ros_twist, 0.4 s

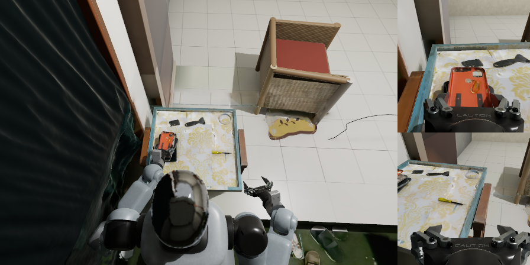R 295 -315 169, 78 23 -58, 27 -96 -2, 101. L 536 166 71, 84 -7 -54, -8 -100 0, 76. Camera -92 -42 1332, 49 1 -87, 2 -100 0

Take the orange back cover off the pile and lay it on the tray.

right_twist: {linear: {x: 0.000, y: 0.000, z: 0.000}, angular: {x: 0.00, y: 0.00, z: 0.00}}
right_gripper: {position: 0.101}
left_twist: {linear: {x: 0.034, y: -0.122, z: 0.001}, angular: {x: 0.01, y: 0.00, z: -0.34}}
left_gripper: {position: 0.034}
